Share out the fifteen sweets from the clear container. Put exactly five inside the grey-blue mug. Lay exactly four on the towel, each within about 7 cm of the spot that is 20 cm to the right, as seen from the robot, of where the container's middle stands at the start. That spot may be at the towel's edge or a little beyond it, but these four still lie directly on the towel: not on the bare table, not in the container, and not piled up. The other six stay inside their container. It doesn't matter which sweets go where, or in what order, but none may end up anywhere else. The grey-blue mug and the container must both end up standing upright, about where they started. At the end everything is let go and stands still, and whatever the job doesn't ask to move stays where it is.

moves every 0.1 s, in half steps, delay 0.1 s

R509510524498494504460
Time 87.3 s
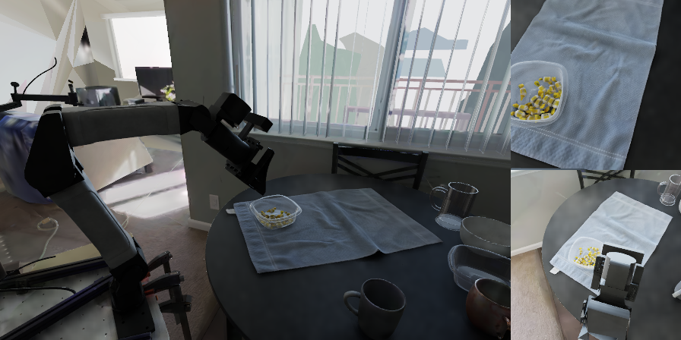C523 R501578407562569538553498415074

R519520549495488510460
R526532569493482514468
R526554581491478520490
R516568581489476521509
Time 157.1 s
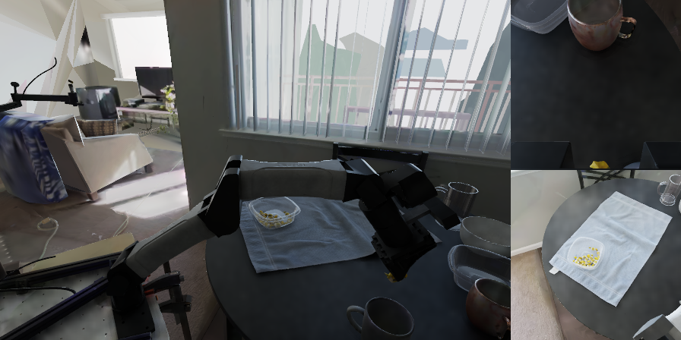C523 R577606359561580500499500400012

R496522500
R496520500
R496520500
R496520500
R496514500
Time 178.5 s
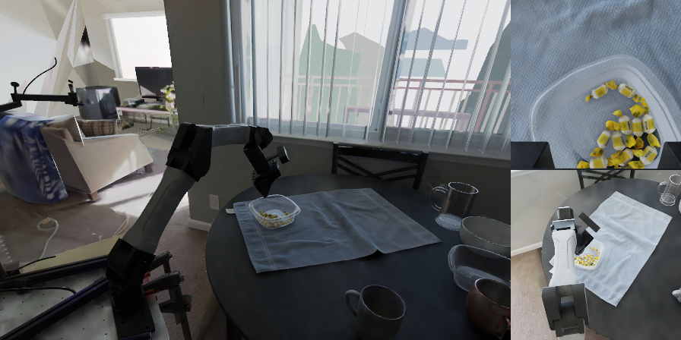C523 R510618469549587507500508400026

R533562522510552495500
R527570515506544496500
R519574511502538498500
R510560503498524500500
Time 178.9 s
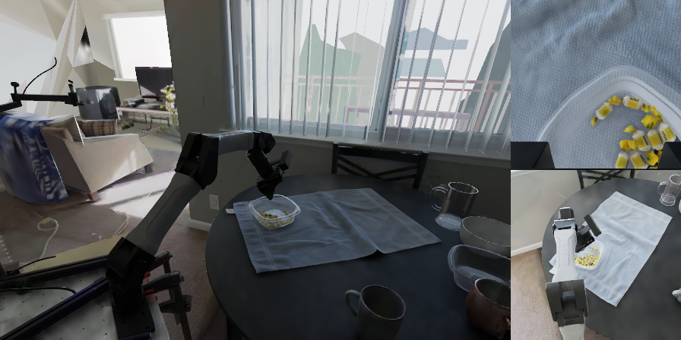C523 R516624473553584501477516404026

R502552498496516502500
R496546496494508504500
R498548498494506504500
R496552498494504504500
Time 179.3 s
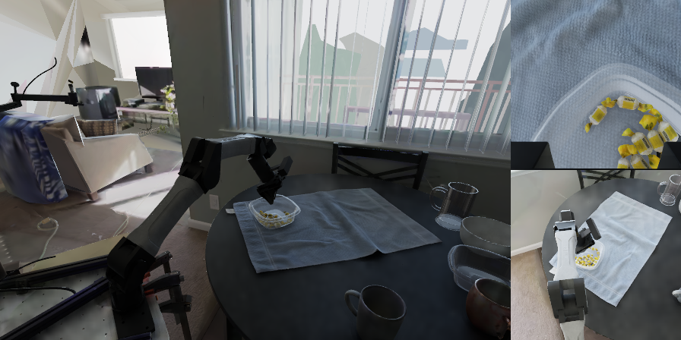C523 R517628473554584496469516406026

R494556498492502506500
R494554496492502506500
R494558496492500506500
R494554496492500506500
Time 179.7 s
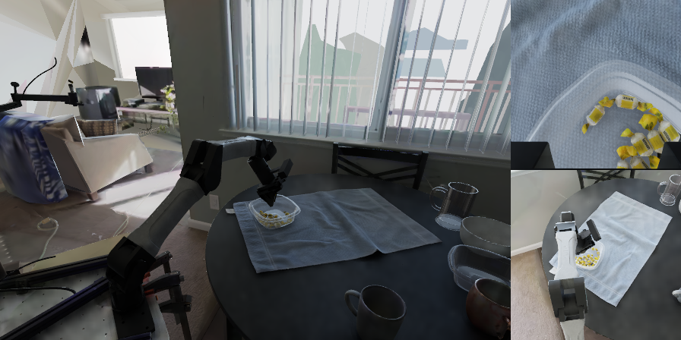C523 R517631473553585495468514406026

R494546496494500504500
R496544498494500504500
R494544498494500504500
R496542498494500504500
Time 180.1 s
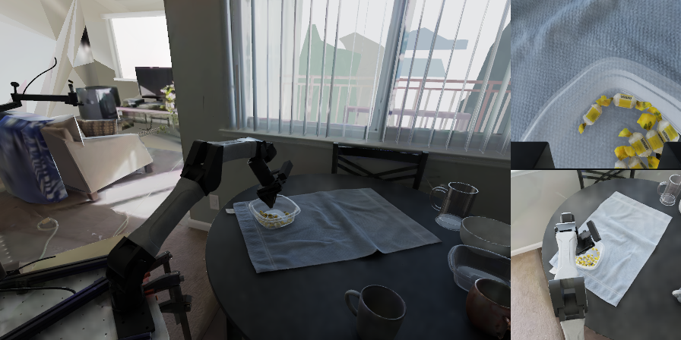C523 R517632472552585494468514406026

R496542498494500504500
R496542498494500504500
R496536500
R498518502
R502498504
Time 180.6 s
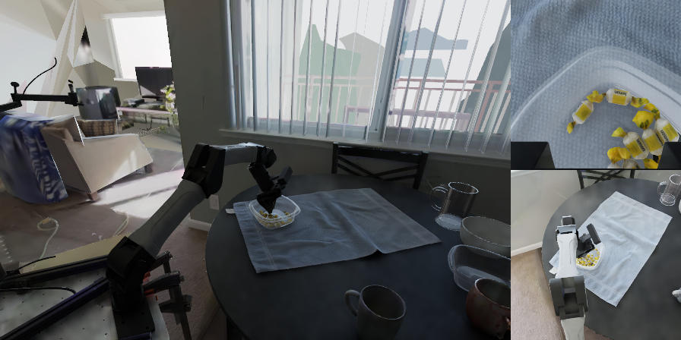C523 R516638471550586491467509406026

R504486506
R506484506
R504486506
R504488504
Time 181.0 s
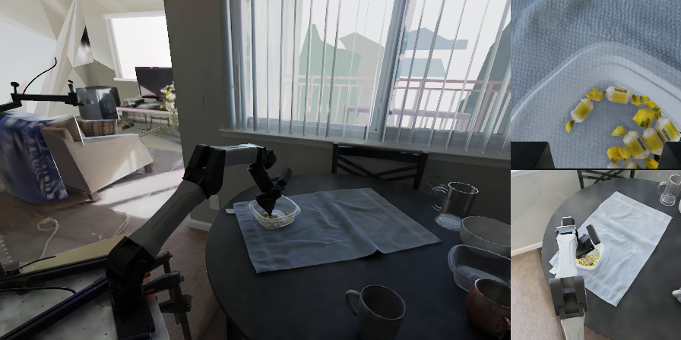C523 R516638472551586491467510406026

R500496498
hold
hold
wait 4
R500494500
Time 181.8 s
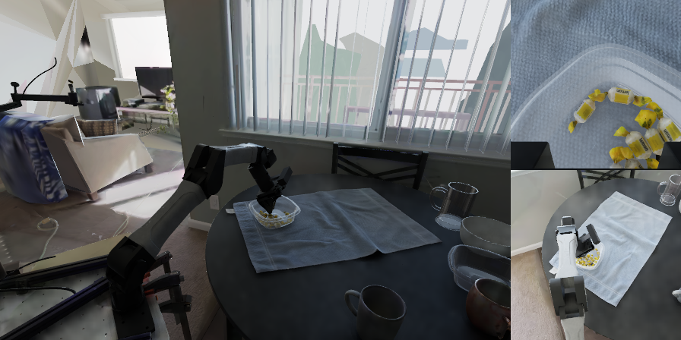C523 R516638472551586491467510406026

R502492502
R504490504
R504490504
R502496502
R502504502500500500500
R500508500
R502510500498500500500
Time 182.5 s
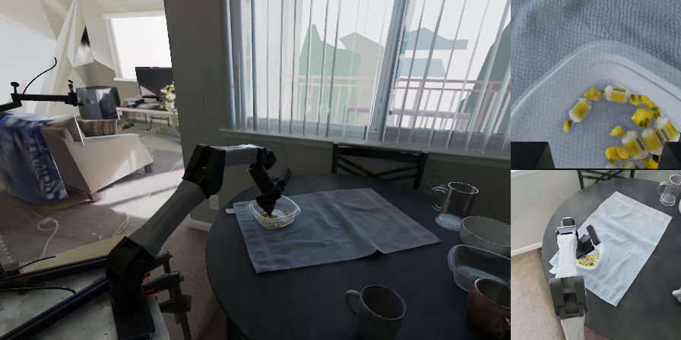C523 R515639471550586491467509406026

R500516500
R500520498498500502500
R498522498
R498522500
R498520500
R500520500
R500520500
R500520500
R500518500
R500518500
R500518500
R500518500
R498518500
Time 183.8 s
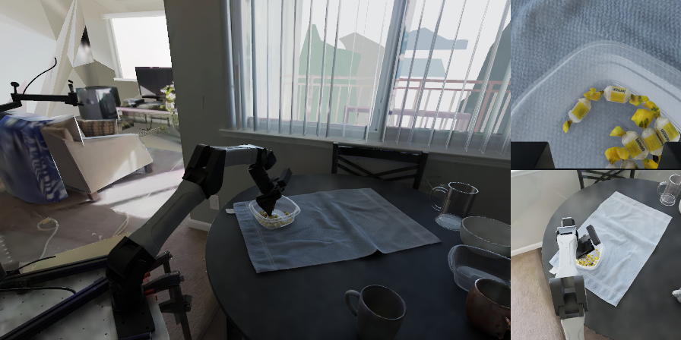C523 R515639471550586490467509406026

R498514498
R500506500
hold
hold
